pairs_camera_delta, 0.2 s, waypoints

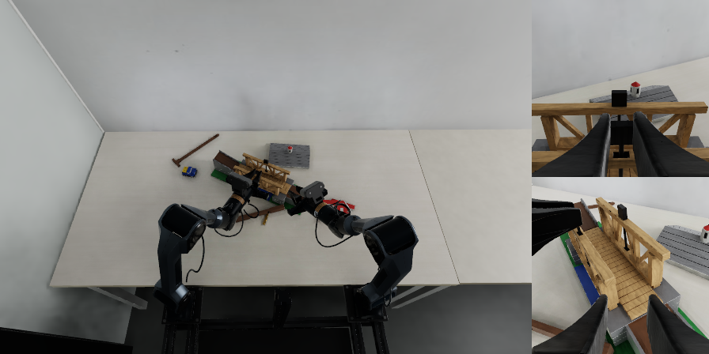R 104 53 1072, -56 -44 70, 82 -42 40, 30. L -35 -12 1095, 45 -69 57, 89 38 -24, 17. Camera 1070, -1 -53 -85

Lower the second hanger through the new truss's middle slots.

R: position x=+0 y=+0 z=+0 grip=+1 | L: position x=-1 y=+3 z=+4 rotation rx=+0.5 ry=+0.3 rz=-0.4 grip=-4
